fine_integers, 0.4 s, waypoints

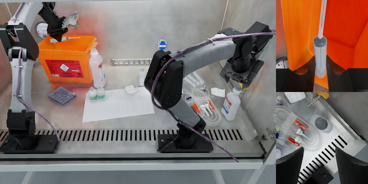R 129 -502 219, 46 -46 -76, -71 -71 0, 58. L 496 279 235, 37 -26 -89, -93 -4 -37, 19. Camera -472 -128 681, 76 0 -64, 0 -100 -1
12944,-50221,21933,25169,-10406,9340,5796,49593,27945,23519,-21001,21186,-7012,1851

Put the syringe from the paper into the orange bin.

12944,-50221,21934,25177,-10400,9359,5818,51638,28396,15363,-20551,22831,-6170,0
